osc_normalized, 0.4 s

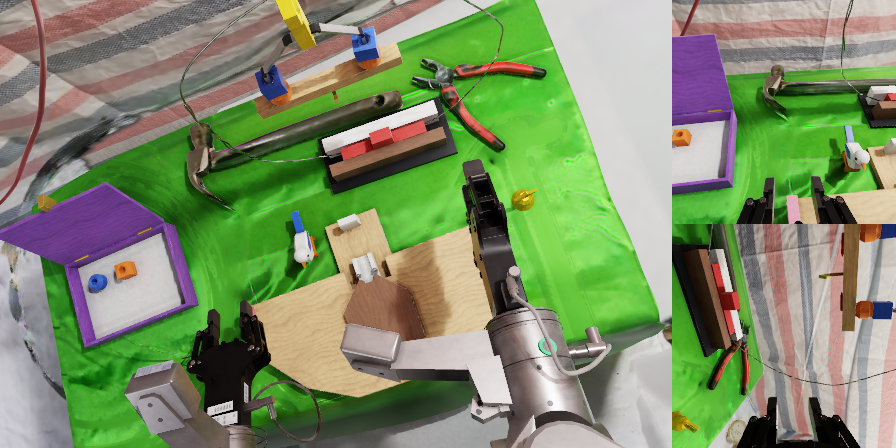R 384 -152 185, 92 -9 -38, 36 -13 92, 29. L 349 153 95, 87 -4 -50, -4 -100 0, 33. Camera 278 -105 713, 21 16 -96, -29 -93 -22

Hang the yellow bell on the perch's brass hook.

[-0.129, -0.155, -0.284, 0.742, 0.068, -0.232, 0.16, -0.001, -0.001, 0.002, 0.000, 0.000, 0.000, 0.03]
